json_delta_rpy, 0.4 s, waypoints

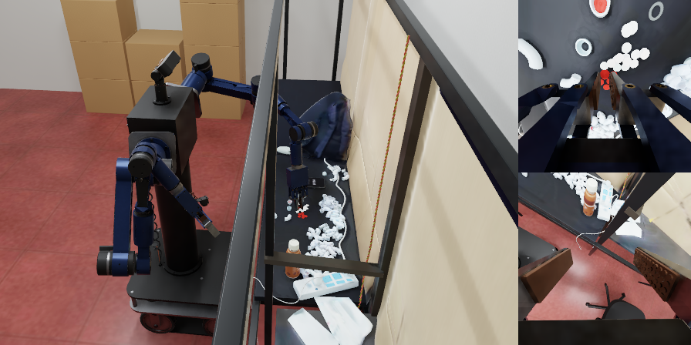R 237 -507 311, 55 0 -84, 47 -82 31, 75. L 500 -16 40, 10 -18 -98, 86 50 0, 12. Camera 491 -1559 1264, -9 82 -56, 99 10 0

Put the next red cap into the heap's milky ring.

{"right": {"rotation": {"roll": 0.0, "pitch": 0.1, "yaw": 0.0}}, "left": {"position": {"x": -39.0, "y": 15.8, "z": 1.2}, "rotation": {"roll": 0.0, "pitch": -0.4, "yaw": 0.0}, "grip": 0.15}}
